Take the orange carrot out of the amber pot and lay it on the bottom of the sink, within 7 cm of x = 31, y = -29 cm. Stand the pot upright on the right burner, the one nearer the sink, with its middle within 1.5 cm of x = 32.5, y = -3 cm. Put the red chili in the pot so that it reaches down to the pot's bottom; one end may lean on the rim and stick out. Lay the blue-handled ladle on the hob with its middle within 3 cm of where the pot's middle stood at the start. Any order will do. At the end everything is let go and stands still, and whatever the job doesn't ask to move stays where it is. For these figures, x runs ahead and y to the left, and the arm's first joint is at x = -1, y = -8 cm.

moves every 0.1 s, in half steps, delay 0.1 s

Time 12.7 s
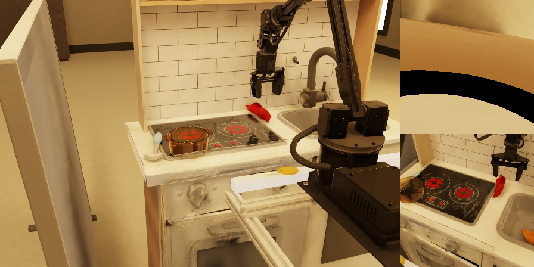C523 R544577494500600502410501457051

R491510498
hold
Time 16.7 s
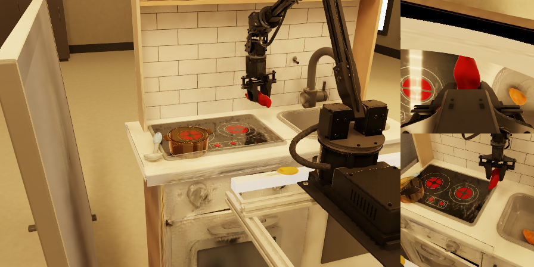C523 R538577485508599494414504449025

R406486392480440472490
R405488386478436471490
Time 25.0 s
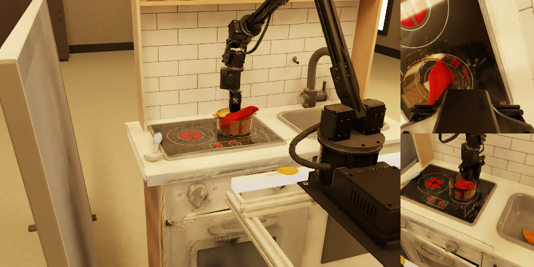C523 R523583479498600493494493400019

R501512496
R503512495
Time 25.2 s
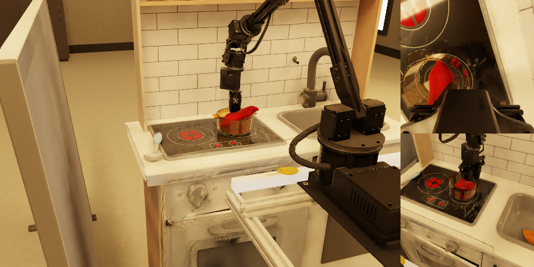C523 R523583479499600493494493400020

R501510496
R500506498
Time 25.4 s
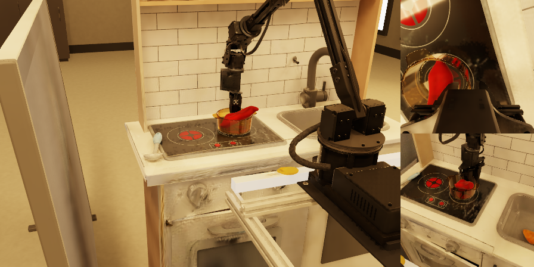C523 R524584479499600493494493400020

hold
hold
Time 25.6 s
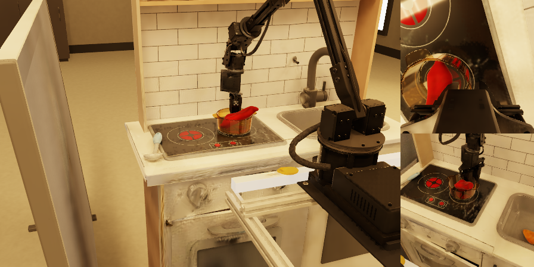C523 R524584479499600492495492400020

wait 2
R500462506500500500509
R499426513500500498509
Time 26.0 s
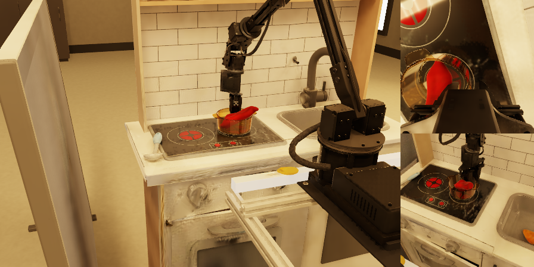C523 R524584479499600492495492400021

R466430486501530498505
R431446464508560500500
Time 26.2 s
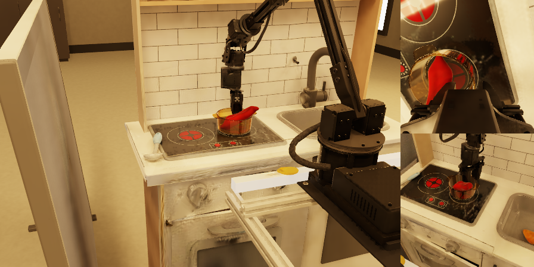C523 R524580478501599489490489401028

R406470448508576498500
R378486436504582499500
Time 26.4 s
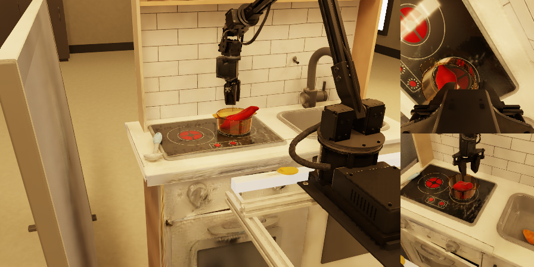C523 R519575476500600492462493408028

R372496436504582499500
R375498439504584499500
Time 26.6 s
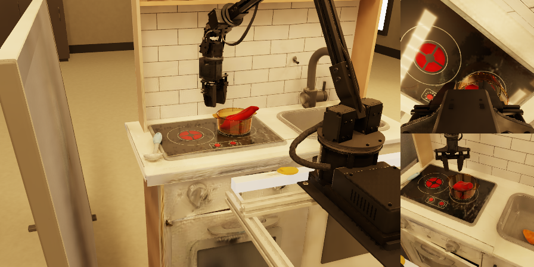C523 R509575470500600493433495426028

R376498435506584499500
R379496430506584499500
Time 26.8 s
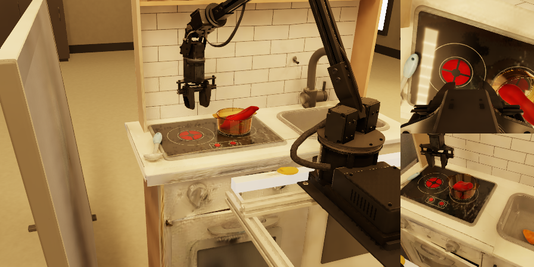C523 R498574464500600496412498453028

R397520437503566497500
R415538449501548498500
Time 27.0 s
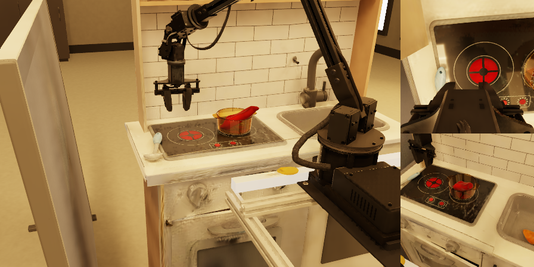C523 R487574459499600498401499483028

R454550466500524498500
R484554479
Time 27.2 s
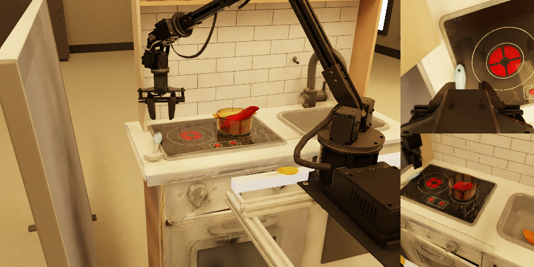C523 R481579455501600499400501498028

R497530488
R500508494
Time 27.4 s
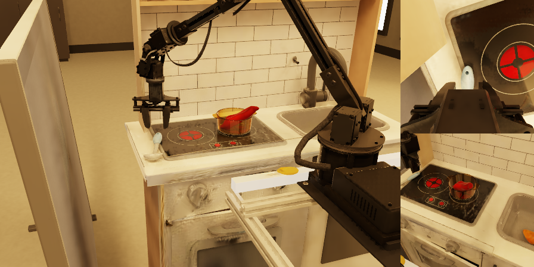C523 R479582454499600500400499498028

hold
R497498497
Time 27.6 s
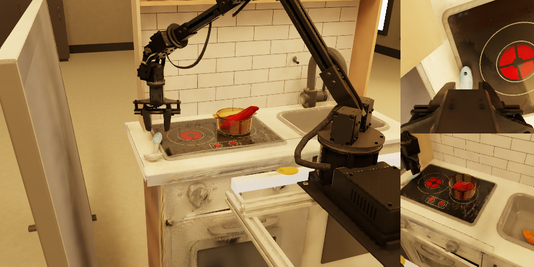C523 R479583454500600499400500499028

hold
R497498497
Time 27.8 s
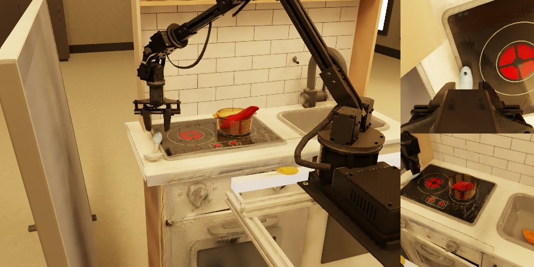C523 R479583454500600499400500499028

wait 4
R498518500
R500536498
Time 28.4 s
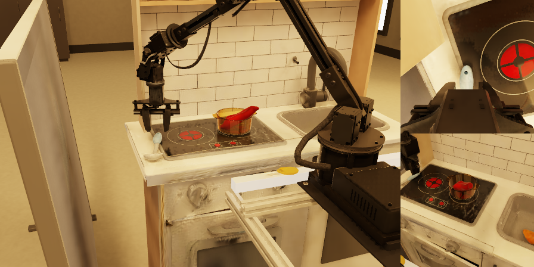C523 R479583454500600500400500499028

R500540498
R503536497
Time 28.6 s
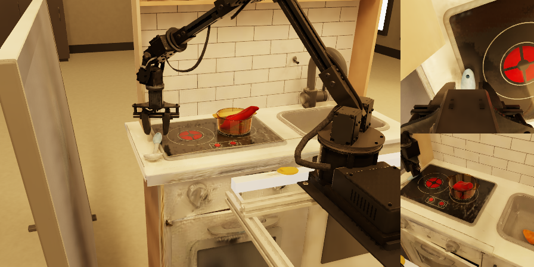C523 R479587454499600500400499499028

R501520498500500498481
R500508498500500500481
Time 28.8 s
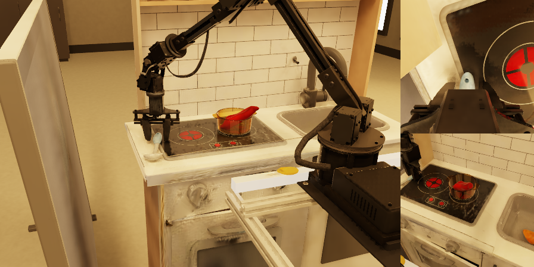C523 R479589454500600500400500499024

R500504500500500500490
R500504500500500500491
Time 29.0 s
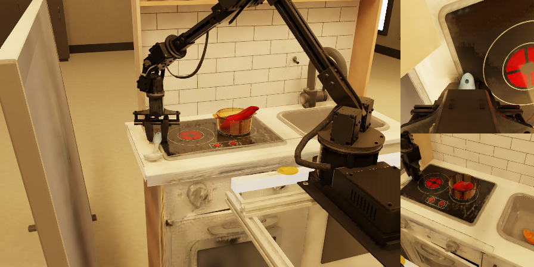C523 R479589454500600500400500499019

R500504500500500500491
R500504500500500500491
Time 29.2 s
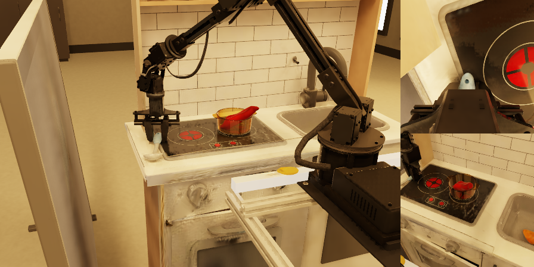C523 R479589454500600500400500499019

R509470504
R517434508
R518428508
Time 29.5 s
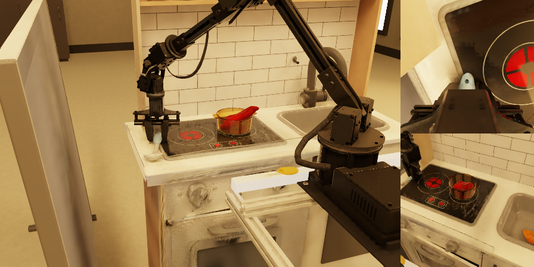C523 R479589453501600499400501499019

R513430511
R508456506
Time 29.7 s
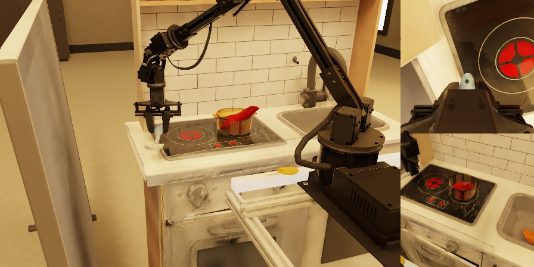C523 R480583453500600499400500499019

R507482504
R507490504
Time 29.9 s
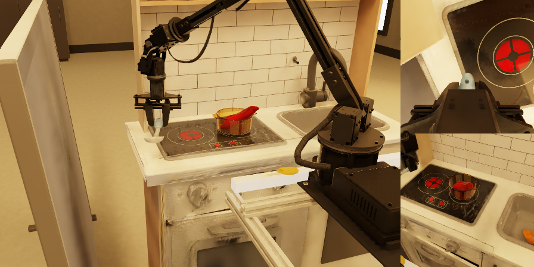C523 R480580453500600500400500499019

R505490505
R505492505
R505492505
R505492505
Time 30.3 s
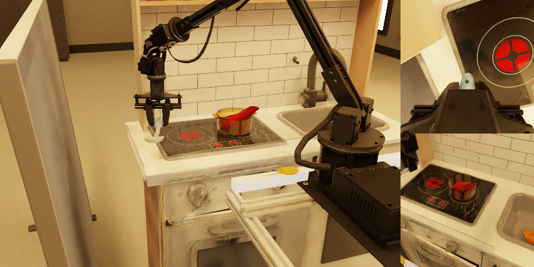C523 R480580453500600499400500499019

R503496503
hold
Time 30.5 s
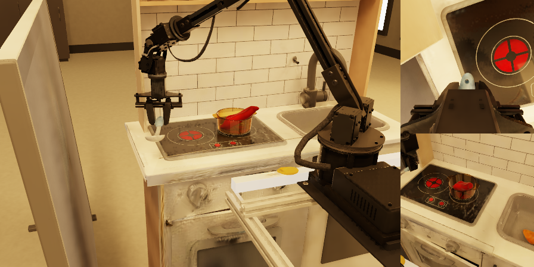C523 R480579453500600499400500499019

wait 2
R517502494498522500490
R534504487496546501490
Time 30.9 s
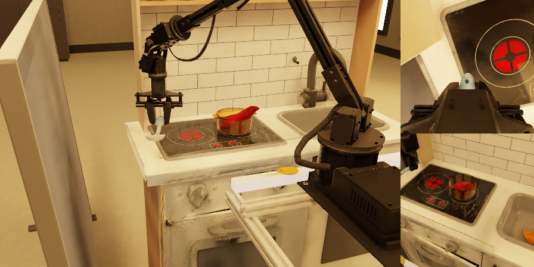C523 R481579453501600499400501501019

R561500487495570503490
R576496489495584505490
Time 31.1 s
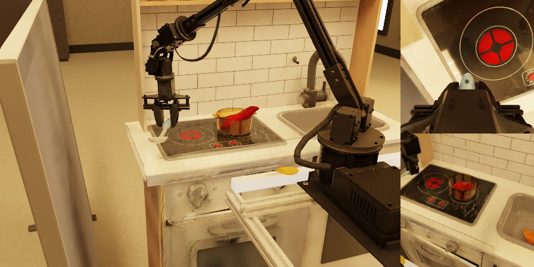C523 R486580451503600497402504518019

R577502493497588505490
R567512495498588507490
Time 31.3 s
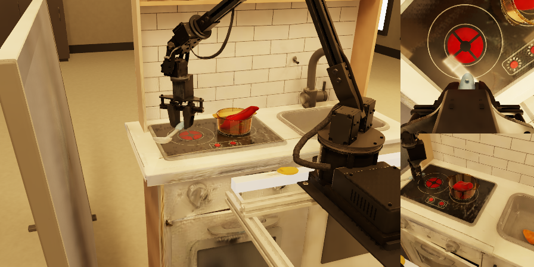C523 R494580450503600496411504546019

R546538494498550507490
R530560495499516504490
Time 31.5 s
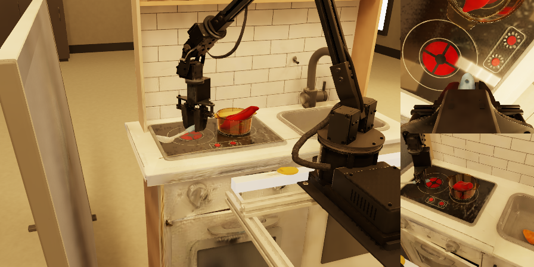C523 R500582449500600496426503568019

R513554495499506502490
R503540495
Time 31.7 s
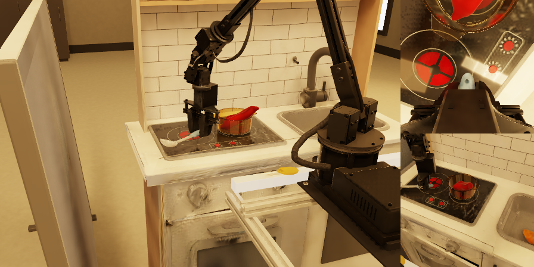C523 R502585450497600498429500571019

R499524496498502500518
R498514499498502500518
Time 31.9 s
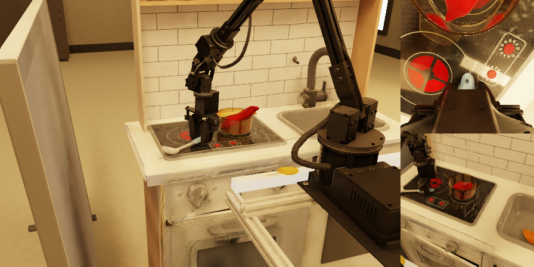C523 R503588449497600497429500571021

R496506499499504502513
R498506499
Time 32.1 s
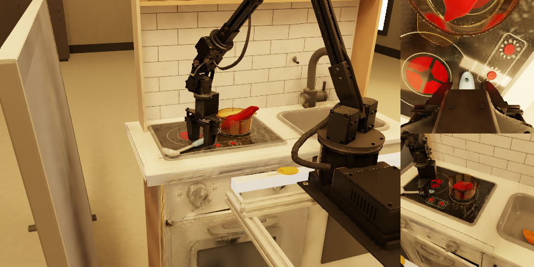C523 R503589449498600496429501571035

R496504501
R496506499
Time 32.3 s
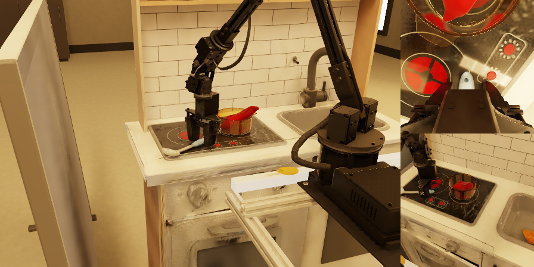C523 R503589449497600496430501571035

R498504499
hold
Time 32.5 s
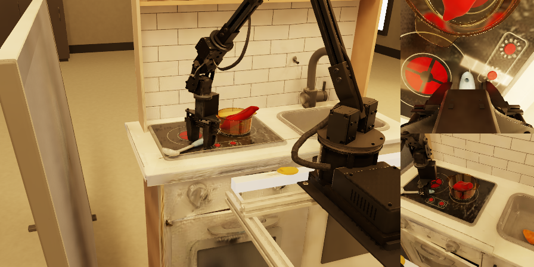C523 R503589449497600496430501571035

R497464505
R495426512
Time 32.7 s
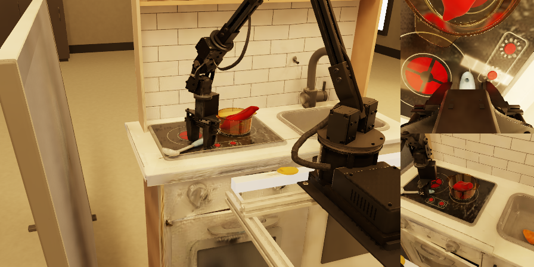C523 R503589449497600496430501572035

R496400507500500500512
R492386510505498503512
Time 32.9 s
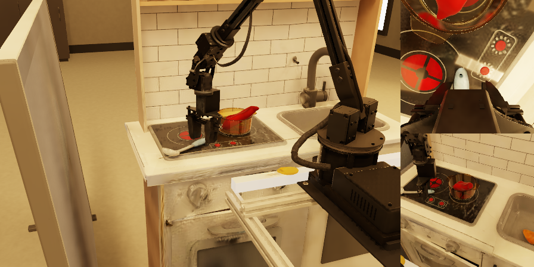C523 R503584448499600492430505571038

R496408507507500502511
R498434507507500502505
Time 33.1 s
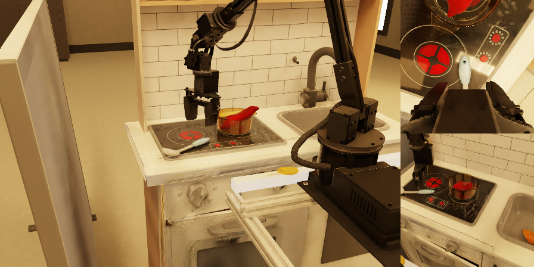C523 R502575448497600492430504571047

R501462504
R501480504
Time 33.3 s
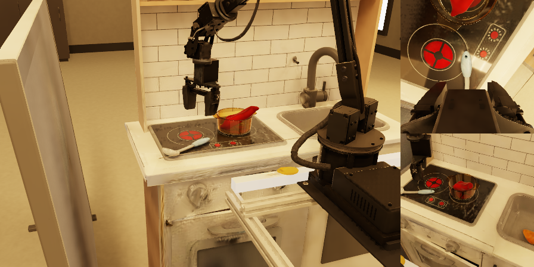C523 R502570449496600493430502572051

R503488503
R503490503
